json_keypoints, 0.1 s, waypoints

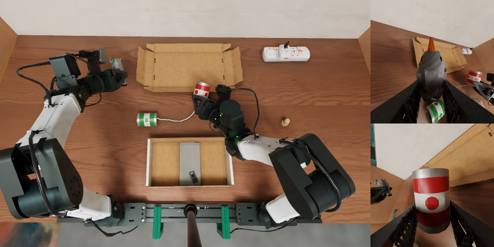R 395 -32 109, 77 52 -36, 18 -73 -66, 52. L 454 244 169, 65 -53 -54, -25 -82 51, 37. Camera 65 30 790, 32 -1 -95, 0 -100 1
{"right": {"points": [302.9, -94.6, 152.2, 388.8, -5.5, 132.5, 401.8, -58.0, 84.5]}, "left": {"points": [375.6, 308.1, 233.6, 447.1, 220.9, 183.8, 461.1, 267.3, 154.8]}}

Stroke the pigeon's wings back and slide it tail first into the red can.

{"right": {"points": [318.0, -98.7, 143.0, 380.7, 7.4, 131.6, 409.9, -30.9, 95.4]}, "left": {"points": [365.6, 274.9, 250.5, 435.5, 180.1, 220.3, 452.8, 208.1, 198.3]}}
